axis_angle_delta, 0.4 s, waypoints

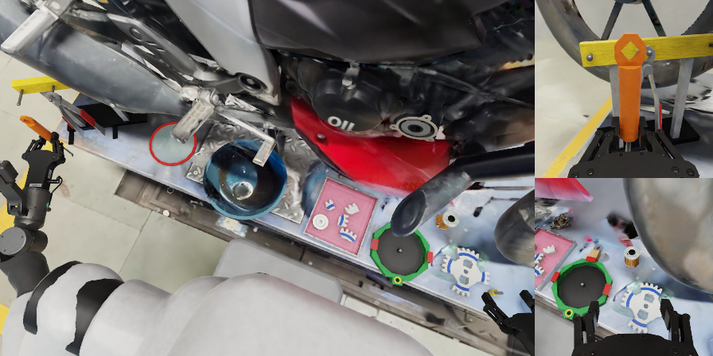R 262 -417 205, 73 36 -58, 43 -90 -2, 72. L 219 670 166, 93 36 1, 36 -93 -4, 20. Camera 106 39 904, 28 12 -95, 38 -92 0

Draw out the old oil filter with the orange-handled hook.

left position: -1.3 -11.0 3.2; rotation: 0.28 0.07 -0.96 19.2; gripper: 0.0
